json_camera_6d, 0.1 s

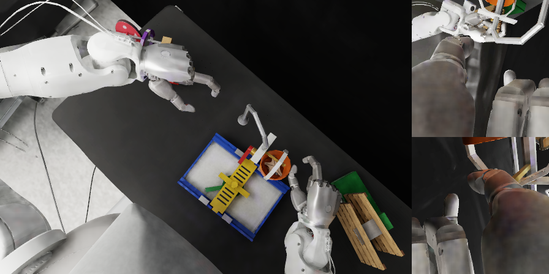R 256 73 834, -26 -76 60, -71 57 41, 23, tips -41 -83 194, -37 -111 193, -19 -80 96, 0 -82 92, 20 -87 81. L -12 -88 721, 53 57 63, 81 -55 -20, 51, tips -48 71 199, -46 131 200, -17 78 100, 1 80 93, 21 83 84. Camera 998, 0 -21 -98
{"right": {"position": [0.256, 0.073, 0.834], "rotation": [0.657, 0.320, 0.683, -0.709, 0.571, 0.415], "gripper": 0.023, "thumb": [-0.041, -0.083, 0.194], "index": [-0.037, -0.111, 0.193], "middle": [-0.019, -0.080, 0.096], "ring": [0.000, -0.082, 0.092], "little": [0.020, -0.087, 0.081]}, "left": {"position": [-0.012, -0.088, 0.721], "rotation": [-0.234, -0.617, 0.751, 0.814, -0.546, -0.195], "gripper": 0.051, "thumb": [-0.048, 0.071, 0.199], "index": [-0.046, 0.131, 0.200], "middle": [-0.017, 0.078, 0.100], "ring": [0.001, 0.080, 0.093], "little": [0.021, 0.083, 0.084]}}

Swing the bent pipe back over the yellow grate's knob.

{"right": {"position": [0.259, 0.076, 0.833], "rotation": [0.658, 0.319, 0.682, -0.708, 0.572, 0.415], "gripper": 0.026, "thumb": [-0.041, -0.083, 0.194], "index": [-0.037, -0.110, 0.193], "middle": [-0.019, -0.080, 0.096], "ring": [0.000, -0.082, 0.092], "little": [0.020, -0.087, 0.081]}, "left": {"position": [-0.011, -0.088, 0.721], "rotation": [-0.234, -0.618, 0.751, 0.815, -0.546, -0.196], "gripper": 0.052, "thumb": [-0.048, 0.072, 0.199], "index": [-0.046, 0.131, 0.200], "middle": [-0.017, 0.078, 0.100], "ring": [0.001, 0.080, 0.093], "little": [0.021, 0.083, 0.084]}}
